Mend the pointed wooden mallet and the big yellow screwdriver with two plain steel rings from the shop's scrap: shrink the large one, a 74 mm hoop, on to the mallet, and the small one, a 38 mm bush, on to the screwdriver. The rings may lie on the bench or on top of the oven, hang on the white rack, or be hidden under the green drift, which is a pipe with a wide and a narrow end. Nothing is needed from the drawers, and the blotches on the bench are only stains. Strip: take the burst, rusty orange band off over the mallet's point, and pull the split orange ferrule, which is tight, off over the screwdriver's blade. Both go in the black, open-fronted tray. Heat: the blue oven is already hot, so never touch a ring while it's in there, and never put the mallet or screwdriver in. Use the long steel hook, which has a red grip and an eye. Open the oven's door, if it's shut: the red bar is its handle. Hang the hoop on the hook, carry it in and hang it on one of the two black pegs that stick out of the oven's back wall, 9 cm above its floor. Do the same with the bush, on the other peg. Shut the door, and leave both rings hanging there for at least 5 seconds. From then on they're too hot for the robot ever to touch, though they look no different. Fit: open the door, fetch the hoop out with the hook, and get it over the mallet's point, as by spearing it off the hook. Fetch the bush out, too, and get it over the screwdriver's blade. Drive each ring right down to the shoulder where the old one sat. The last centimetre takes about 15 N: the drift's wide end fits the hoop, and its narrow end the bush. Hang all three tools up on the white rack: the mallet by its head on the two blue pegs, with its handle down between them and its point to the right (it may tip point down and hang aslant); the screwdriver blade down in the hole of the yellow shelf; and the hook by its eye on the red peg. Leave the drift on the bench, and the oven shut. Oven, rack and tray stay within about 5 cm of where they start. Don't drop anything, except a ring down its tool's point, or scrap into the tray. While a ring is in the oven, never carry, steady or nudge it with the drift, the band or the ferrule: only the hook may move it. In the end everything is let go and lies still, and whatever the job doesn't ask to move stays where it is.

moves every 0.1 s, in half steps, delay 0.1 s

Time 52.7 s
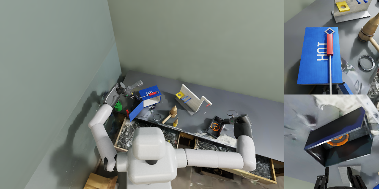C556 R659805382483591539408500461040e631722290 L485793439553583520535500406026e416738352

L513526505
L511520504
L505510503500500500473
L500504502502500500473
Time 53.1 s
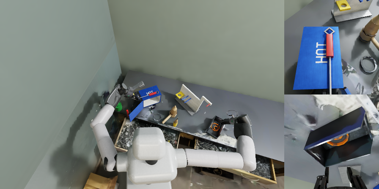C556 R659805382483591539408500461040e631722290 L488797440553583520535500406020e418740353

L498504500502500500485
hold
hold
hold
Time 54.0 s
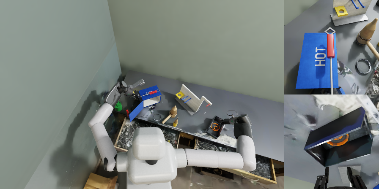C556 R659805382483591539408500461040e631722290 L489785437553583519536499407005e416736352

L507468496
hold
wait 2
L498500502500500502496e500498500
L494508511508500509496e500498500
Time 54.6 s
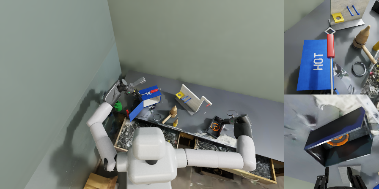C556 R659805382483591539408500461040e631722290 L490778436553582520535500406005e414732352

L492518522519502514496e500498500
L494524530529506522496e498500498
L491526537536508527496e498500498
L500520541545512529496e498500498
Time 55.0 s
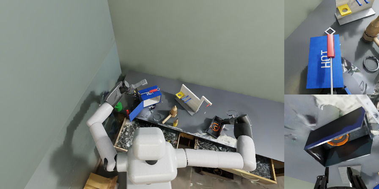C556 R659805382483591539408500461040e631722290 L488782441543584533532520407005e414732352

L508514539551516530495e495500497
L525504533555522527495e495502497
L542492524556526525495e495502497
L563484507559532520495e495502497
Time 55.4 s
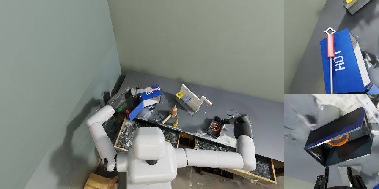C556 R659805382483591539408500461040e631722290 L491783451532573560514559421005e413733351

L585478484558536514495e495502497
L600474458555540509495e495502497
L613470433554544503495e495502497
L614470409548546496495e493502495
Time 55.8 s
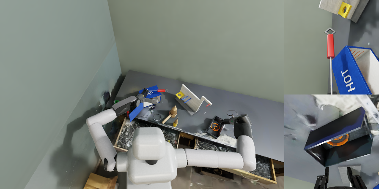C556 R659805382483591539408500461040e631722290 L508776447545545577491588454005e413733351

L609472387541548491495e493500495
L600472373536546486495e493500495
L586472365529544484495e495500497
L570474367523540483495e495500497
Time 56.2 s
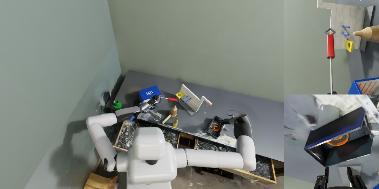C556 R659805382483591539408500461040e631722290 L530768425571517568489598487005e412733350

L552474379517534482495e495500497
L538478398511528485495e495500497
L525484423508522488495e498500498
L513490454505512493495e498500498
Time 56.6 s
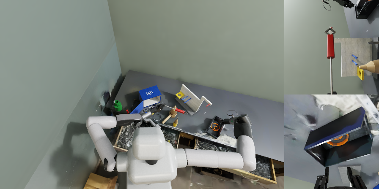C556 R659805382483591539408500461040e631722290 L540763402586501551499600500005e411733350

L504498481e498500498
L501498494
hold
hold
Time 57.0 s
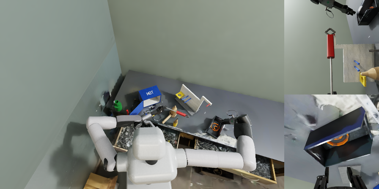C556 R659805382483591539408500461040e631722291 L541763398588499548501600501005e411733350

hold
R467476519490492502500
R435452540480484502500
R407434563483480508500
R401434554491482508500
R443468528493488504500
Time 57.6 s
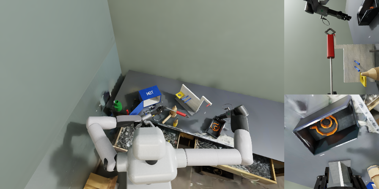C556 R647795388478594527412493453040e632724298 L541762398588498548501600502005e411733350

R442476504489486504500
R421468494488484509500
R399450485494480511500
R401448476500482510500
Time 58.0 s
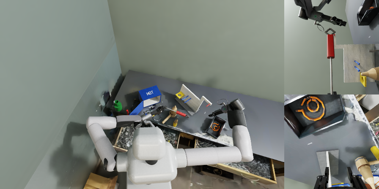C556 R633786391470593522417487445040e631720300 L541762398588498548501600502005e411733350

R417450466504486507500e484414464
R414444471506488509500e483426461
R419446466506488507500
R410444470506486511500
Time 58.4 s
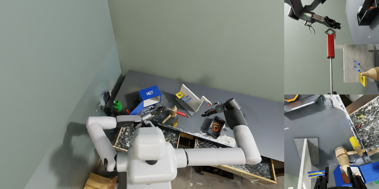C556 R613775385460589522425482437040e629706294 L541762398588498548501600502005e411733350

R410442472508486510500
R408440472508486510500
R410442472508486510500
R409442474509486512500
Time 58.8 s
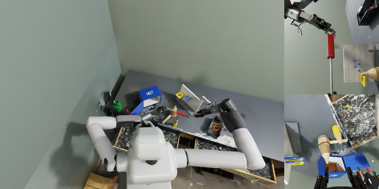C556 R594763380450584522433479429040e627702287 L541762398588498548501600502005e411734350

R437458483506492509500
R465476491505494503500e504518491
R474486495505496503500e507522494
R468486494505494505500
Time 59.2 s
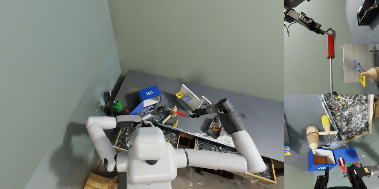C556 R583756376445581522438479424040e627702283 L541762398588498548501600502005e411734350

R470486494503496505500
R471486496503496505500
R475488497503496503500
R473492498508494507500
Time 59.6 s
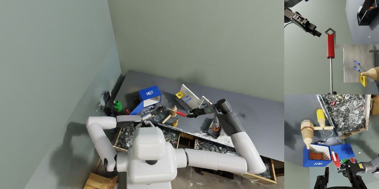C556 R578753375442578522441478422040e627704282 L541762398588498548501600502005e411734350

R469494500512492508500
R469496498512492508500e506526491
R475496499509494506500e507526492
R478502505514494509500
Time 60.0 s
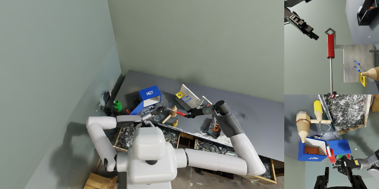C556 R573751375438574525445481418040e627707281 L541762398588498548501600502005e411734350

R479508508517494511500
R485512505514494509500
R491512506514496507500
R495514507512498508500e502518489
